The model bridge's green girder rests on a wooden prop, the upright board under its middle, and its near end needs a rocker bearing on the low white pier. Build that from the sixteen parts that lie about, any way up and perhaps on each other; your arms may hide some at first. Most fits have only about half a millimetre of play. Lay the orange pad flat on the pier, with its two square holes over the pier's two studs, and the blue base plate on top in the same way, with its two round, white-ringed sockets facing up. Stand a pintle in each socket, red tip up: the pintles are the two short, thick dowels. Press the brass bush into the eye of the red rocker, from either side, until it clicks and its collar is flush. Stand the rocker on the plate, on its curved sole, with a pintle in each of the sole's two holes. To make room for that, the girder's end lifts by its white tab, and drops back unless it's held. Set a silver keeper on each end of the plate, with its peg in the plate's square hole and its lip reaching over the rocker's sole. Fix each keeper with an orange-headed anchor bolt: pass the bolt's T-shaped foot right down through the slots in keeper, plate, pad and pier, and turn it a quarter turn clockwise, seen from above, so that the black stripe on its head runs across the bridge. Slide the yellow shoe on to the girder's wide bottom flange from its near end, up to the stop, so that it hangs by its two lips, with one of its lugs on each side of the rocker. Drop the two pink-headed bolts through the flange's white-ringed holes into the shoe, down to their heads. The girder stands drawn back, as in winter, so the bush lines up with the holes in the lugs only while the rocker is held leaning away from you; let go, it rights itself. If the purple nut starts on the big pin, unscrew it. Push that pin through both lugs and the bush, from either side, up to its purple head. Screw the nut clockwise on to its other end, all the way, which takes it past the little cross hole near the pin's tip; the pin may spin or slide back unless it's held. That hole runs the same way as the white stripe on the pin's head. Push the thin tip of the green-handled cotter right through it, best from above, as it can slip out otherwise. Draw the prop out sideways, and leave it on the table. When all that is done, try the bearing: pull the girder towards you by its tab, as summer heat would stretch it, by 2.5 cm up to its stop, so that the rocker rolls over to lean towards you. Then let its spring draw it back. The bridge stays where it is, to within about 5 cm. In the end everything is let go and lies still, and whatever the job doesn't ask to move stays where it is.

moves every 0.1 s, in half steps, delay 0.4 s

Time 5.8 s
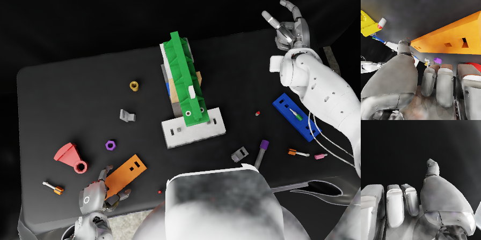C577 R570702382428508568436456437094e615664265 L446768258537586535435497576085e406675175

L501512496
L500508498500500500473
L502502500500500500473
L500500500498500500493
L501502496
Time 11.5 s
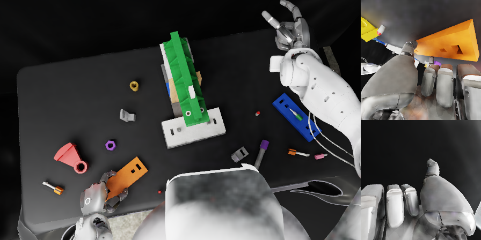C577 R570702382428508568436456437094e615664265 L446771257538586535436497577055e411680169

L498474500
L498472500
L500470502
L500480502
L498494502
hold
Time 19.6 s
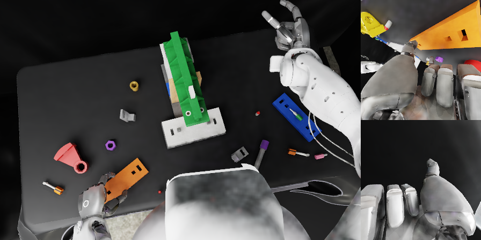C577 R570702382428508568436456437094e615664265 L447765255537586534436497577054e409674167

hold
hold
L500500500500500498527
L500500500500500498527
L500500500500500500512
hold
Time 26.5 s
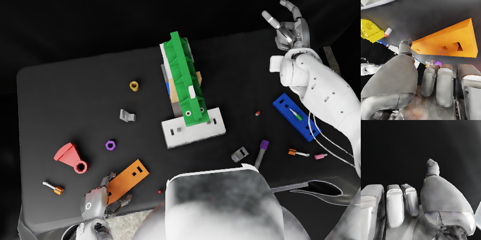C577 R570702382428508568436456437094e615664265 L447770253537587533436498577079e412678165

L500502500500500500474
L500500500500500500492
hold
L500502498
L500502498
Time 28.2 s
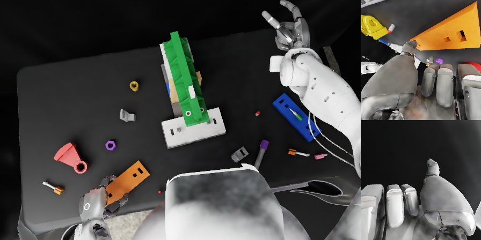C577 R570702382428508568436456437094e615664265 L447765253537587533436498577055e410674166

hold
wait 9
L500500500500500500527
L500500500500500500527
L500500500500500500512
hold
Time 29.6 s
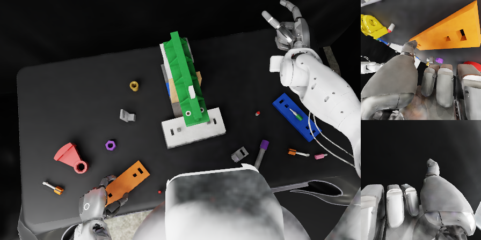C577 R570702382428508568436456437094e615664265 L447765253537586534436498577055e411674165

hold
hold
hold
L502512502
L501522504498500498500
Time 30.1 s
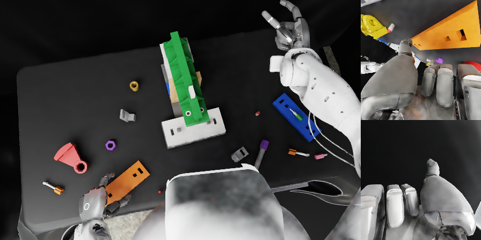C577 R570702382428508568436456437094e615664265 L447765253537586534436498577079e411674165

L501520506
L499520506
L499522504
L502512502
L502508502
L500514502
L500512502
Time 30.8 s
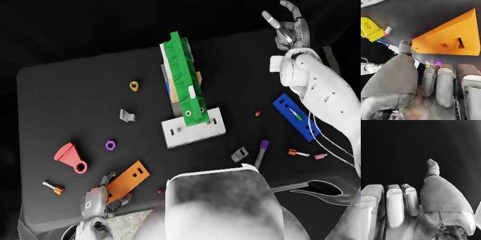C577 R570702382428508568436456437094e615664265 L447770254538586533436499577079e413679165

L500510502
L500506500500500498474
L502500500500500498474
L500500500500498500492
L500500500500498500495
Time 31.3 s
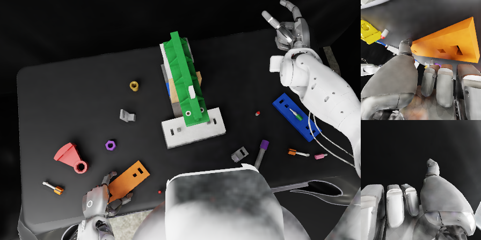C577 R570702382428508568436456437094e615664265 L447773255538586533436499577079e415681165

L500500500500500500495
L498500500500500500495
L500490500500500500505
L500478500
L498474500
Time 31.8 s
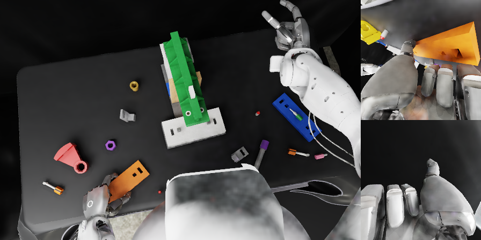C577 R570702382428508568436456437094e615664265 L448773255539586533436499577062e415682165

L498474500
L500472500
L500482500
L498496500
hold
hold
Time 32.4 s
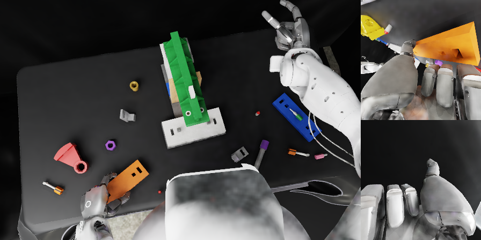C577 R570702382428508568436456437094e615664265 L448768255539586533436500577062e413678165

hold
L505498505e502504500
L519494519498502498500e508514501
L537490538497506495500e514528504
L550482554497510495500e519542511
L563474564499514494500e524550516
L568464571499516494500e529556523
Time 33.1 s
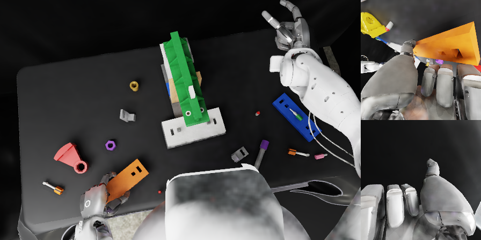C577 R570702382428508568436456437094e615664265 L449766256539586533436500577062e412677165

L572454572499516496500e530556529
L568448569500516498500e529554535
L561448562500518500500e529548537
L551450550502516500500e525540536
L539458536502510500500e518528529
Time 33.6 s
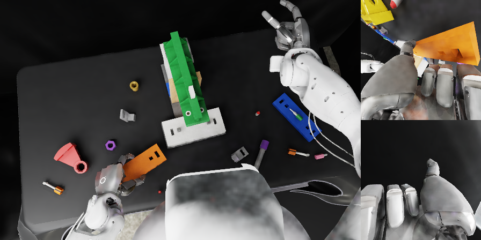C577 R570702382428508568436456437094e615664265 L464759271547585525446505584062e418689169

L521476521500506500500e511516518
L507492509e505506507
hold
hold
hold
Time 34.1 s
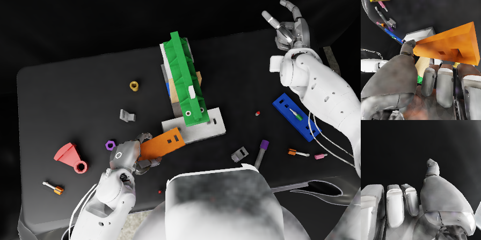C577 R570702382428508568436456437094e615664265 L477747284550585519457505590062e424699177

hold
L511508508e507510509
L537526534500502500500e527532536
L573538564502508500500e550552572
L609536581504516501500e564556601
L629522586506522503500e567544615
L620504573507522505500e559526606
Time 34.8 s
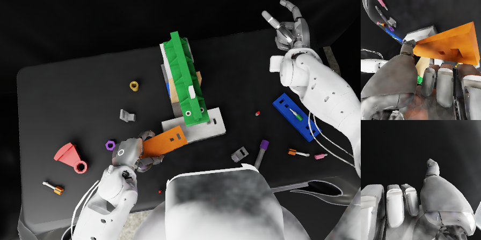C577 R570702382428508568436456437094e615664265 L479747286550585519458505591062e425701179

L578494548507514505500e538510568
L530496519504506503500e516504527
L506500503
hold
hold
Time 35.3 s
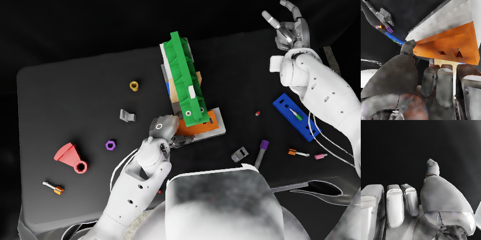C577 R570702382428508568436456437094e615664265 L508755305550586514473501596062e440713205

hold
L500504500
L502508498
L502506498
L500504500
L500504500
L500504500
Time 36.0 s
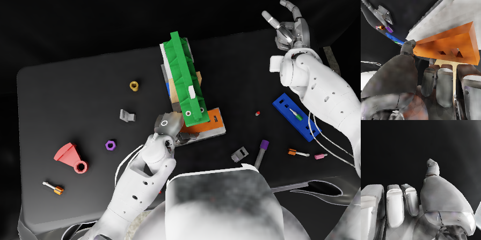C577 R570702382428508568436456437094e615664265 L510756307549586513475500597062e442713208

L500504500
L500504500e491496509
L502504500e491496509
L498506502
L500506502
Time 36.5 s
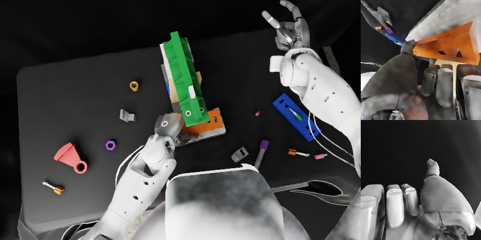C577 R570702382428508568436456437094e615664265 L511757306549586513475500597062e443713208

L500508500
L500506500
L500506502
L500504502
L500504500
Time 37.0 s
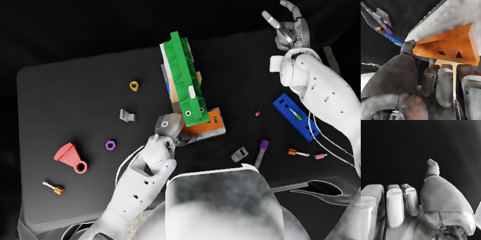C577 R570702382428508568436456437094e615664265 L511759306549586513475500597062e442713209

L500506500
L500506500
hold
Le493496507
Le493496507
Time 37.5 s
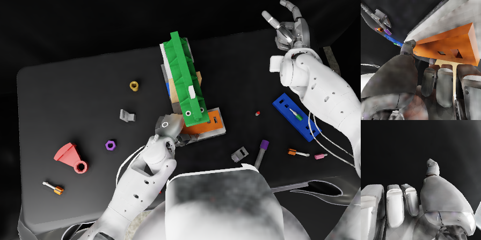C577 R570702382428508568436456437094e615664265 L511760306549586513475500597062e442713209

hold
hold
hold
hold
L500500500500498500515
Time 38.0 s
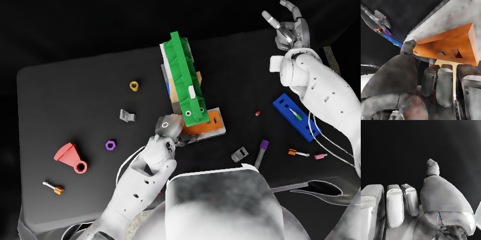C577 R570702382428508568436456437094e615664265 L511761306549586513475500597062e441712209

L500500500500498500515
L500500500500500500507
hold
hold
hold
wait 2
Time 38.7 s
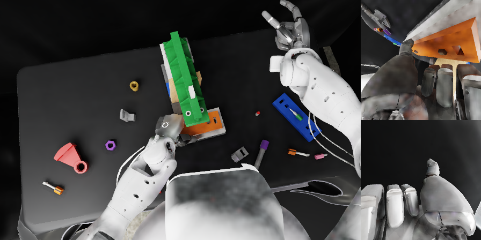C577 R570702382428508568436456437094e615664265 L511761306549586514474499597072e440712209

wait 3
L496498499e494498501
L487494494502506498500e475490502
L474488488507514497500e451478501
L457482479507520495500e431464500
L443476473507522493500e417450498
L432470465507522493500e410436494
L419466457505520495500e406422490
L410460452503518494500e411410485
L407454449503516492500e418402478
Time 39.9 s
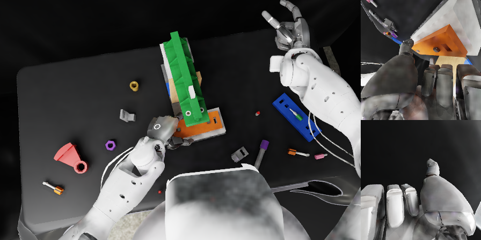C577 R570702382428508568436456437094e615664265 L504758302554583511486497599072e429705209

L407450449503512492500e431400473
L410448454503508494500e446404470
L419450459503504494500e460412470
L434454468503502494500e472426473
L451464478e483444479
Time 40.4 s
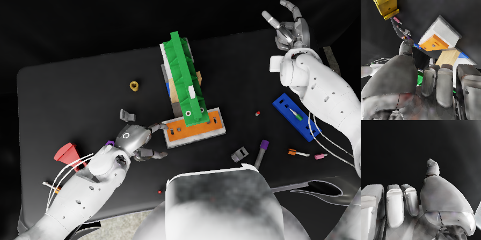C577 R570702382428508568436456437094e615664265 L483746289562578503503493600072e407684205

L472478488e492468487
L491492495e497488495
hold
hold
hold
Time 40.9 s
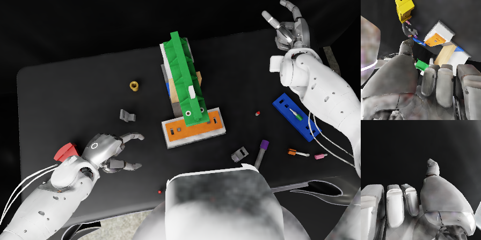C577 R570702382428508568436456437094e615664265 L466735281566575503506492599072e398665199

hold
R500500500500500500460
R500500500500500500460
R500500500500500500461
R500500500500500500476
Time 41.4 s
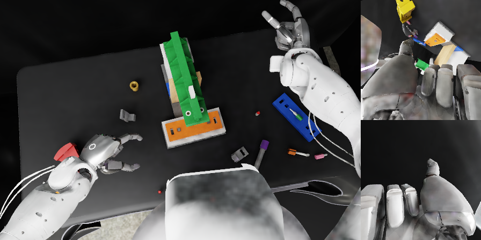C577 R570702382428508568436456437094e615664265 L466735280566575503506491599072e398663198

R500500500500500500493
hold
hold
hold
hold
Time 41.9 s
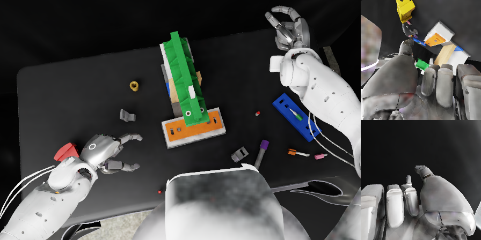C577 R570702382428508568436456437026e615664265 L466735280566575503506491599072e398663198

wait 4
R507510495500500498500e503502496
R527538480500498486500e512508486
R551574457498496471500e524512473
R571602434496494461500e534514461
R584620412495490453500e542514450
R592632389494484446500e545510444
R593634368490480446500e546504438
R589624356488476448500e544498438
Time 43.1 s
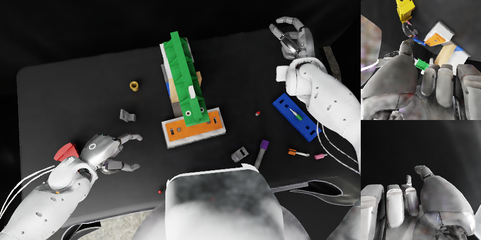C577 R578713375428520566431466436026e619666261 L466735280566575503506491599072e398663198

R584612349487474452500e539492441
R575594354486474459500e532488446
R560574370487476468500e525486455
R546550400489480476500e519488467
R527528439492488487500e511492479
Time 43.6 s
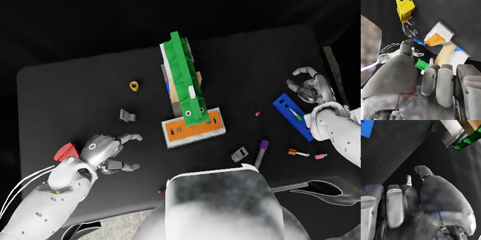C577 R599744346435555552434493425026e629667247 L466735280566575503506491599072e398663198

R510510477497496495500e503496492
R501502496
hold
hold
hold
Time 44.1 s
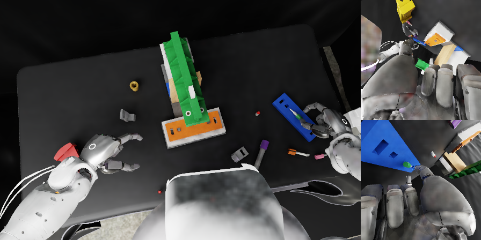C577 R613762315445577533449500414026e635664237 L466735280566575503506491599072e398663198

R498508502495510493500
R498516502490520484500
R498518502490518484500
R497520504492516487500
R497520504495510493500
R498516502
R498514500
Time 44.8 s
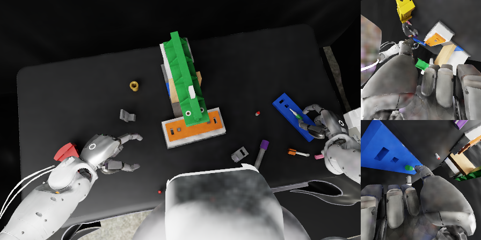C577 R613764315454582533442500419026e635664237 L466735280566575503506491599072e398663198

R498510500
R498506500500500500481
R498502500500500500481
hold
hold
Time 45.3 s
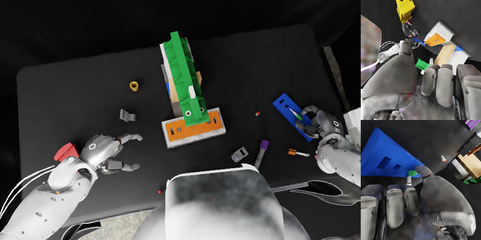C577 R612769316459585533437500422026e634665239 L466735280566575503506491599072e398663198

hold
hold
R502490500
R502478500
R502472500
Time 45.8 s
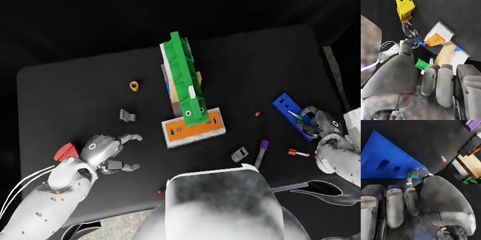C577 R612769316459585533437500422008e634666239 L466735280566575503506491599072e398663198

R502472500
R502472500
R502482500
R504482503
R502476500
R502472500
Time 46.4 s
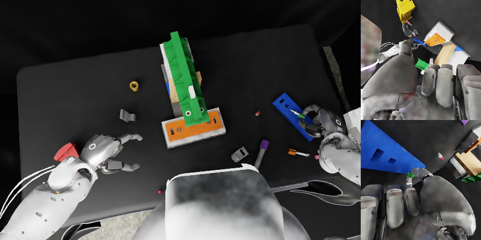C577 R612763316459585533437500422008e636662237 L466735280566575503506491599072e398663198

R502472502
R502470502
R502482500
R502494500
hold
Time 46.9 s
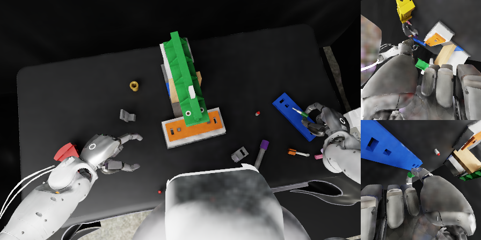C577 R612757316459585533437500422008e638658235 L466735280566575503506491599072e398663198

hold
hold
R469504501499496504500e497506508
R383516498495484517500e486524528
R276520486489468535500e470546552
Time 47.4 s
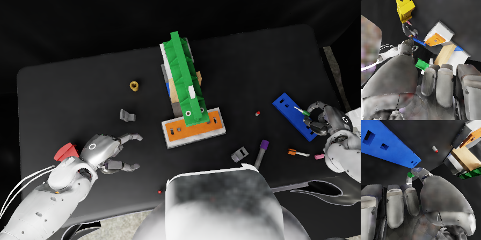C577 R612754316459585533437500422008e638657234 L466735280566575503506491599072e398663198

R195506458483456546500e453560570
R154480419482448550500e435566579
R298480443490470529500e459540546
R309462423487468530500e453538543
R237428367482452542500e427552558
R243404342483448544500e416550558
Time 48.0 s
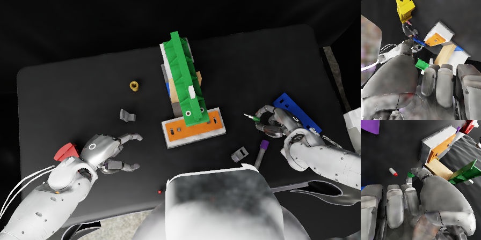C577 R559756309431572511463478410008e631666245 L466735280566575503506491599072e398663198

R322412364487458532500e431536540
R402442414491474519500e458520522
R464478468497492508500e482508509
R495498495
hold
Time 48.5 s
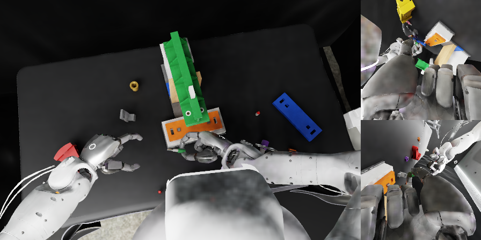C577 R499739279415544472510460409008e615678258 L466735280566575503506491599072e398663198

hold
hold
R494510501503498496500e491504505
R477540505510496489500e467514515
R458572510517494480500e436526525
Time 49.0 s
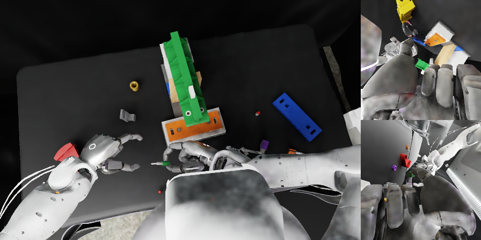C577 R490734271414538465519459411008e609680261 L466735280566575503506491599072e398663198

R441590515526492476500e411532529
R426592521534492473500e391532528
R417580524538492473500e382528520
R413560525540492478500e383520511
R416536522539492484500e392514504
R431516518532494491500e415506497
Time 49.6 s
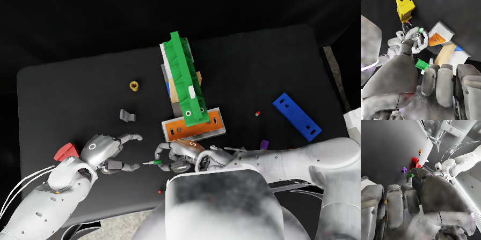C577 R481752275424557469517471406008e595685266 L466735280566575503506491599072e398663198

R458506512519498495500e450502496
R482500501506500499500e480500499
hold
hold
hold
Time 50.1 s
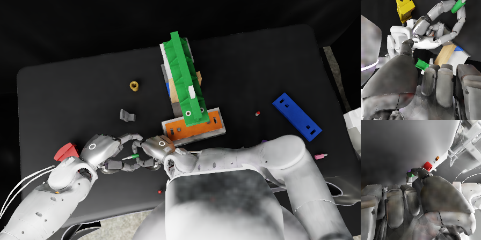C577 R461764281437576487520500402008e569690268 L466735280566575503506491599072e398663198

hold
R500506502
R500510502
R500512498
R500510498
R500510500
R500508500
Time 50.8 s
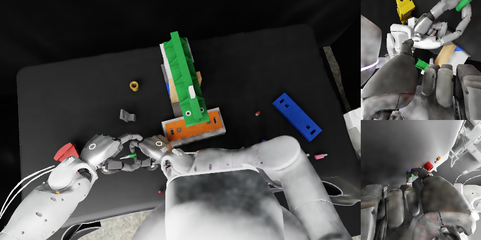C577 R460765282437577489520502402008e566690268 L466735280566575503506491599072e398663198

R500508498
R500508500
R498508500
R498508498e504514488
R500508498e506514487
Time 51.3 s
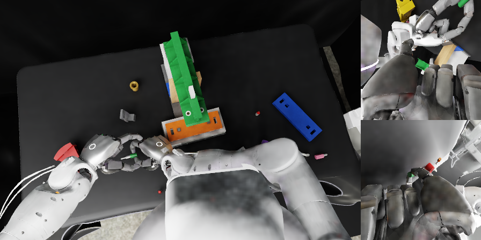C577 R460767282437577489520502402008e565691266 L466735280566575503506491599072e398663198

R502510498
R500508500
R500508500
R500508500
R500506500
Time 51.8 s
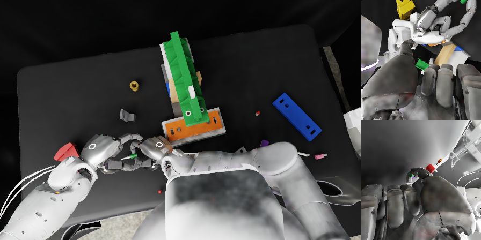C577 R460769282437577489520502402008e565694264 L466735280566575503506491599072e398663198

R500502498
hold
hold
hold
hold
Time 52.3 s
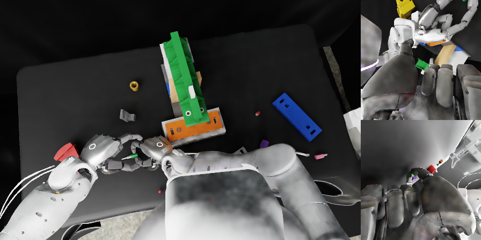C577 R460771282437577489520502402008e565695263 L466735280566575503506491599072e398663198

R498502502495506493500
R495502505490512488500
R493500505489512490500
R495502503489512490500
R498502502493508495500
R498502502
hold
R498502498
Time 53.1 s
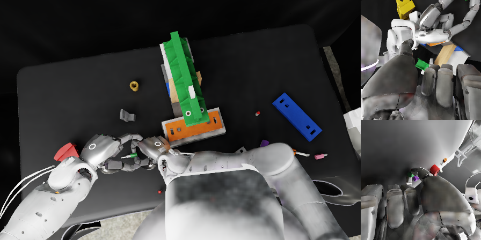C577 R460772283442580488511494401008e563694264 L466735280566575503506491599072e398663198

R498502498500500500522
R498500498500500500522
R500500500500500500509
hold
hold
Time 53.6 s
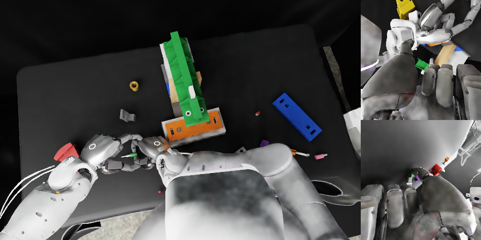C577 R459773283442581488509491401012e562694264 L466735280566575503506491599072e398663198

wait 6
L502500500500500498500e500502500
L508500499e502508498
L515500496503502496500e503514496
L521502493503504494500e505520495
L523502493503504494500e508526489
L524504489503502494500e511530483
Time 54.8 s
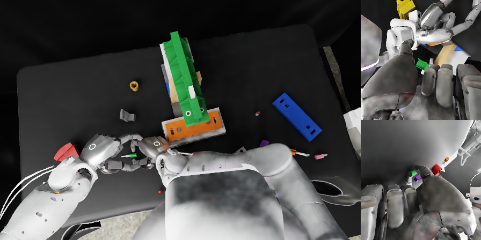C577 R459773283442581488509491401024e562694263 L466735280566575503506491599072e398663198

L522504487505502495500e512532477
L517506484505500495500e514532472
L509508483503496494500e516532464
L497510481503494496500e519530456
L487514478502492498500e520526448
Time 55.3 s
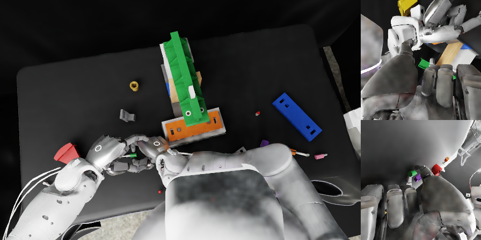C577 R459773283442581488509491401024e562694263 L471734279569572504508486599072e400670195

L476520474500488500500e521518444
L462520472499486504500e521510441
L452522466497486506500e521504439
L447524464497486508500e521496441
L443524461496488512500e521490444
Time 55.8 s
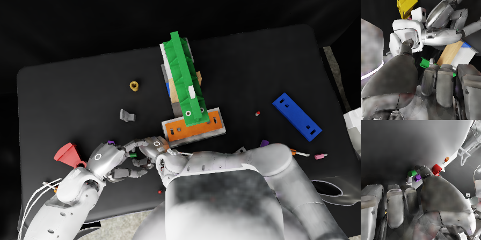C577 R459773283442581488509491401024e562694263 L470736275571570512502482598072e404677184

L444520459494488511500e518486448
L447518460494490511500e517484456
L455514465495492509500e513484466
L467510475495494507500e510488475
L482506485497496504500e506492487
